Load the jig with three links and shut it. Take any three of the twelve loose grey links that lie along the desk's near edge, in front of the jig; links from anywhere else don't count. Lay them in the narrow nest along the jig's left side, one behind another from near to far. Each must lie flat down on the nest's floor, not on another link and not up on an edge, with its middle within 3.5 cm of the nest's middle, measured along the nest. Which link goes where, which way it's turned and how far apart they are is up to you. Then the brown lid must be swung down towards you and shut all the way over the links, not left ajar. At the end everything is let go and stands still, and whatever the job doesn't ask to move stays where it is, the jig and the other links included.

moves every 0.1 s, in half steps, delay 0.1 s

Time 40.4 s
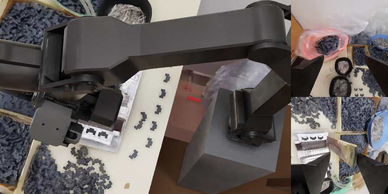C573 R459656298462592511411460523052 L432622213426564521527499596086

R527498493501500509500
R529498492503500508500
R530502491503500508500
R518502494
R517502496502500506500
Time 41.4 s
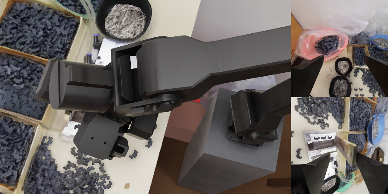C573 R472656294449585514418448522052 L432622213426564521527499596086

R523508494502500506500
R517506496
R517506496502500506500
R521508495502502506500
R517508496
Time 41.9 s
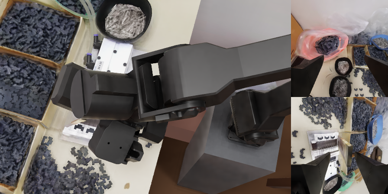C573 R476658293445582515420443521052 L432622213426564521527499596086

R515508497502500506500
R521512495501500509500
R517510496
R512512496
R515516494
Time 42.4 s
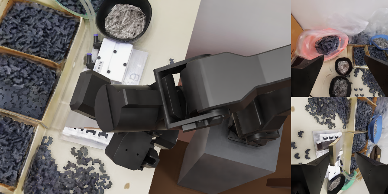C573 R481660292441579516423439520052 L432622213426564521527499596086

R518524494
R517524496
R510516497
R510516497
R512520496
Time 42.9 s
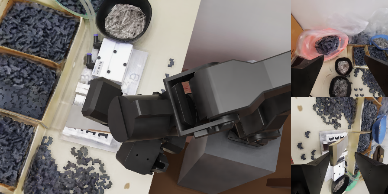C573 R484665291441579516423439520052 L432622213426564521527499596086

R509516499
R509516499
R509520499
R512528496
R510528497
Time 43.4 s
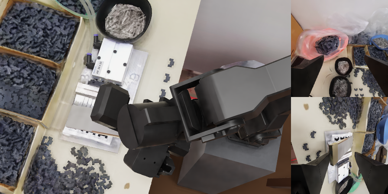C573 R487669290441579516423439520052 L432622213426564521527499596086

R509528499
R508528497
R506528498
R506528498
R504530499
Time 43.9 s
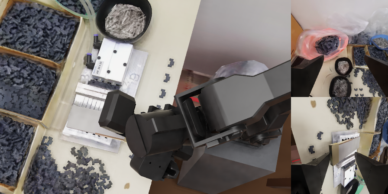C573 R489676290441579516423439520052 L432622213426564521527499596086

R502530499
R506520498
R510508497
R513500498
R515498497
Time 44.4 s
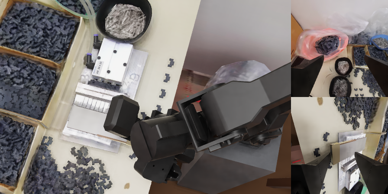C573 R490681289441579516424439520052 L432622213426564521527499596086

R515490497
R514482495
R509474496
R506472498
R503470500
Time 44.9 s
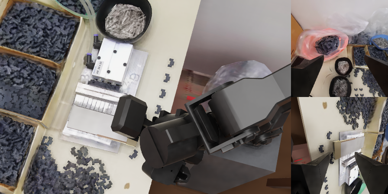C573 R493676288441579517424439520052 L432622213426564521527499596086

R503472500
R500482500
R500482500
R500476500
R500482500
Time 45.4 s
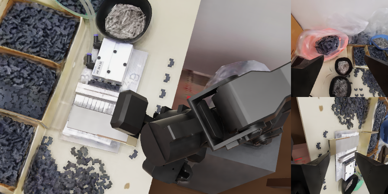C573 R493671288441579517424439520052 L432622213426564521527499596086

R500494500
hold
hold
hold
hold
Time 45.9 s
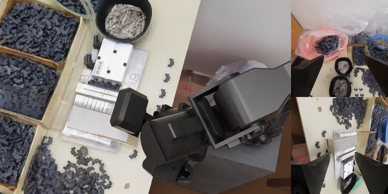C573 R493669288441579517424439520052 L432622213426564521527499596086

hold
hold
hold
hold
hold
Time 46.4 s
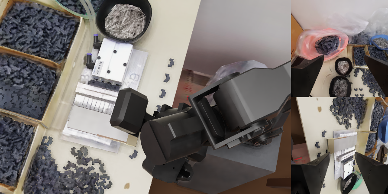C573 R493669288441579517424439520052 L432622213426564521527499596086

hold
hold
hold
hold
hold
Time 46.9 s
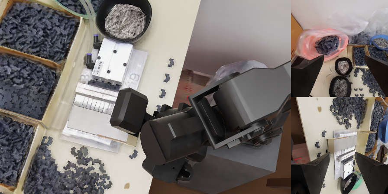C573 R493669288441579517424439520052 L432622213426564521527499596086

done
